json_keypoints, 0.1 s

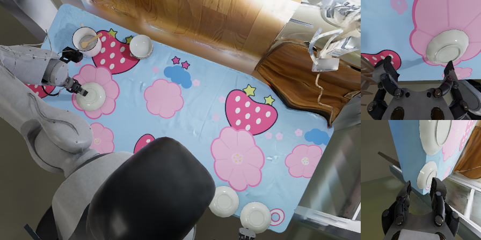R 189 -314 32, 62 39 -68, 60 34 73, 49. L 78 519 40, 1 0 -100, 39 -92 1, 120. Camera 149 -18 1470, 10 11 -99, 74 -67 0
{"right": {"points": [114.7, -359.9, 114.4, 168.2, -325.3, 7.0, 209.5, -301.8, 57.6]}, "left": {"points": [76.9, 519.4, 160.1, 104.9, 454.7, 40.4, 50.3, 583.4, 39.7]}}

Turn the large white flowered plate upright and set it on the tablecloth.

{"right": {"points": [100.0, -384.0, 100.7, 160.5, -346.8, -2.2, 199.1, -325.1, 52.4]}, "left": {"points": [76.8, 519.5, 160.1, 105.1, 454.2, 40.6, 50.2, 583.7, 39.6]}}
